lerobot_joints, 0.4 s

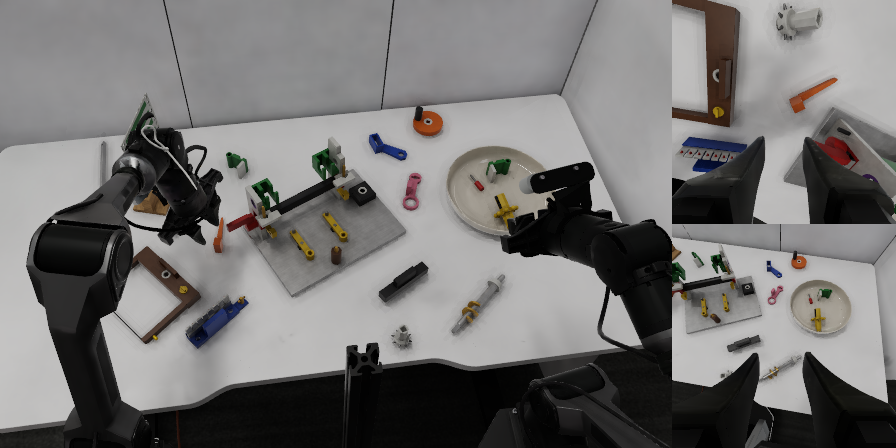R joints 13 37 -48 0 58 -1, 196 -273 299, 69 15 -71, 20 -98 -1, 39. L joints -13 108 -79 -9 61 -62, 364 196 105, 2 -15 -99, 80 -59 11, 32. Camera -291 43 1039, 57 -6 -82, -10 -99 0
{"right_j1.pos": 13.1, "right_j2.pos": 37.3, "right_j3.pos": -47.5, "right_j4.pos": 0.4, "right_j5.pos": 58.0, "right_j6.pos": -0.9, "right_grip.pos": 39, "left_j1.pos": -12.7, "left_j2.pos": 108.5, "left_j3.pos": -78.8, "left_j4.pos": -8.9, "left_j5.pos": 61.4, "left_j6.pos": -61.5, "left_grip.pos": 32}

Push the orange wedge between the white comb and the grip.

{"right_j1.pos": 13.1, "right_j2.pos": 37.3, "right_j3.pos": -47.5, "right_j4.pos": 0.4, "right_j5.pos": 58.0, "right_j6.pos": -0.9, "right_grip.pos": 40, "left_j1.pos": -12.1, "left_j2.pos": 114.5, "left_j3.pos": -86.0, "left_j4.pos": -10.0, "left_j5.pos": 64.3, "left_j6.pos": -80.6, "left_grip.pos": 33}
